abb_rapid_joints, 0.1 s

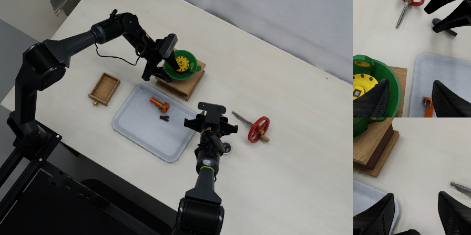R joints 21 91 -39 -52 -3 50, 361 -156 118, 63 28 -72, 41 -91 0, 47. L joints -19 118 -93 -48 64 82, 397 20 176, 1 -70 -72, -99 -12 10, 47. Camera -31 -272 1307, 26 17 -95, 54 -84 0
T_ROB_R: MoveAbsJ [21.0,90.9,-39.0,-52.5,-3.1,49.9], vmax, fine, tool0;
T_ROB_R: g_MoveTo 46.8;
T_ROB_L: MoveAbsJ [-19.3,118.5,-93.4,-48.0,63.6,82.5], vmax, fine, tool0;
T_ROB_L: g_MoveTo 47.2;

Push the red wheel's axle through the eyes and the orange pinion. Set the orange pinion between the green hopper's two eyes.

T_ROB_R: MoveAbsJ [22.5,93.7,-41.3,-59.6,9.6,62.7], vmax, fine, tool0;
T_ROB_R: g_MoveTo 40.2;
T_ROB_L: MoveAbsJ [-24.4,118.1,-94.2,-35.9,65.6,72.7], vmax, fine, tool0;
T_ROB_L: g_MoveTo 42.5;
